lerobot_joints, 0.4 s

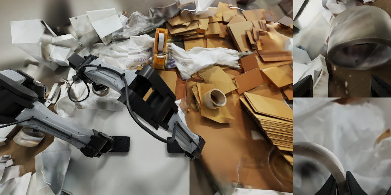R joints 57 136 114 -53 9 26, 306 231 42, 27 12 -95, 49 -87 3, 11. L joints 55 137 96 -92 -53 -98, 72 527 63, -89 12 -45, 39 71 -59, 63. Camera 54 6 561, 32 1 -95, 2 -100 -1
{"right_j1.pos": 57.0, "right_j2.pos": 135.5, "right_j3.pos": 113.6, "right_j4.pos": -53.2, "right_j5.pos": 9.2, "right_j6.pos": 26.4, "right_grip.pos": 11, "left_j1.pos": 55.2, "left_j2.pos": 136.6, "left_j3.pos": 95.8, "left_j4.pos": -91.9, "left_j5.pos": -52.8, "left_j6.pos": -98.3, "left_grip.pos": 64}

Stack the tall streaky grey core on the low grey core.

{"right_j1.pos": 56.8, "right_j2.pos": 137.8, "right_j3.pos": 116.1, "right_j4.pos": -52.5, "right_j5.pos": 8.9, "right_j6.pos": 25.9, "right_grip.pos": 1, "left_j1.pos": 56.1, "left_j2.pos": 137.8, "left_j3.pos": 95.2, "left_j4.pos": -93.0, "left_j5.pos": -56.9, "left_j6.pos": -100.4, "left_grip.pos": 65}
